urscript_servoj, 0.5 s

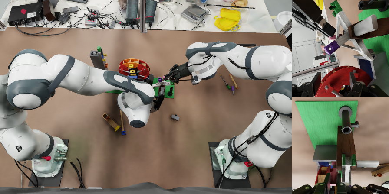R joints 64 4 -28 -140 86 147 55, 410 -146 170, 7 70 -71, -100 10 0, 15. L joints -44 26 -30 -120 107 116 -38, 377 -44 188, 91 -18 -38, -33 24 -91, 59. Camera -186 -5 1092, 45 -1 -90, 1 -100 2
servoj([1.1182, 0.0631, -0.4898, -2.4462, 1.4987, 2.5617, 0.9671]) # right
rq_move(212) # right
servoj([-0.7730, 0.4510, -0.5208, -2.0940, 1.8597, 2.0171, -0.6635]) # left
rq_move(85) # left

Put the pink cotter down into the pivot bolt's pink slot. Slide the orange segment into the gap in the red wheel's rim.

servoj([1.1129, 0.1087, -0.4906, -2.4369, 1.5231, 2.5465, 0.9224]) # right
rq_move(254) # right
rq_move(86) # left
